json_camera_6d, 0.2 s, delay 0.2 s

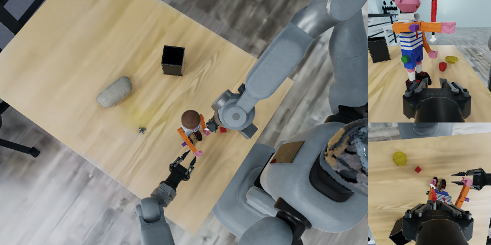R 93 0 1112, -16 11 98, -65 74 -19, 8. L 36 124 1276, 53 -66 53, 83 55 -14, 30. Camera 1356, -1 -22 -97
{"right": {"position": [0.093, 0.000, 1.112], "rotation": [0.745, 0.666, 0.047, -0.648, 0.738, -0.188], "gripper": 0.008}, "left": {"position": [0.036, 0.124, 1.276], "rotation": [0.199, -0.508, -0.838, 0.825, 0.548, -0.136], "gripper": 0.030}}

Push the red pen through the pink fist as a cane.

{"right": {"position": [0.091, 0.005, 1.121], "rotation": [0.752, 0.657, 0.054, -0.640, 0.746, -0.184], "gripper": 0.000}, "left": {"position": [0.036, 0.123, 1.276], "rotation": [0.199, -0.507, -0.839, 0.826, 0.548, -0.135], "gripper": 0.031}}
